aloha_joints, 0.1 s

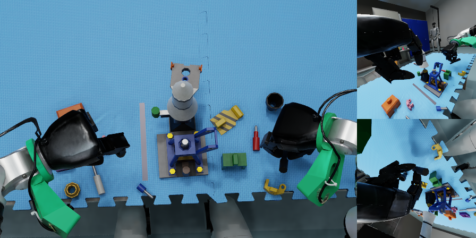R joints -45 -52 37 50 -55 -68 -8, 283 -197 86, -12 -4 -99, 26 96 -7, 9, tips -2 76 131, -1 92 130, -43 38 56. L joints -56 78 -65 15 19 -54 27, 277 134 203, 20 -38 -90, -15 90 -41, 28, tips 10 -69 133, 9 -101 134, -37 -38 67. Camera 79 29 1040, 29 -2 -96, -7 -100 0
[-0.985, 1.361, -1.132, 0.261, 0.323, -0.947, 0.476, 0.27, 0.010, -0.069, 0.133, 0.009, -0.101, 0.134, -0.037, -0.038, 0.067, -0.790, -0.905, 0.654, 0.877, -0.958, -1.187, -0.134, 0.08, -0.002, 0.076, 0.131, -0.001, 0.092, 0.130, -0.043, 0.038, 0.056]

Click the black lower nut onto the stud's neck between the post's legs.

[-0.945, 1.364, -1.055, 0.103, 0.549, -0.840, 0.657, 0.33, 0.010, -0.069, 0.133, 0.009, -0.101, 0.134, -0.037, -0.038, 0.067, -0.867, -0.834, 0.651, 0.991, -0.516, -1.221, 0.315, 0.00, -0.002, 0.076, 0.131, -0.001, 0.093, 0.130, -0.043, 0.038, 0.056]
